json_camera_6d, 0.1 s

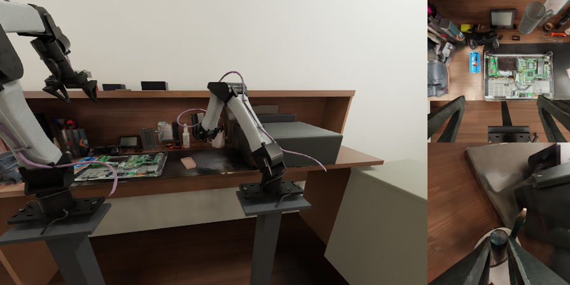R 21 -86 925, 59 -21 78, 74 51 -43, 19. L -506 -163 576, -6 68 73, 99 -5 13, 90. Camera 338, 0 -95 -32
{"right": {"position": [0.021, -0.086, 0.925], "rotation": [0.309, -0.835, -0.455, 0.744, 0.510, -0.432], "gripper": 0.019}, "left": {"position": [-0.506, -0.163, 0.576], "rotation": [-0.129, -0.731, 0.670, 0.990, -0.053, 0.133], "gripper": 0.090}}

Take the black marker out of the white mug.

{"right": {"position": [0.030, -0.113, 0.903], "rotation": [0.345, -0.790, -0.507, 0.728, 0.566, -0.387], "gripper": 0.015}, "left": {"position": [-0.506, -0.163, 0.576], "rotation": [-0.129, -0.731, 0.670, 0.990, -0.053, 0.133], "gripper": 0.090}}
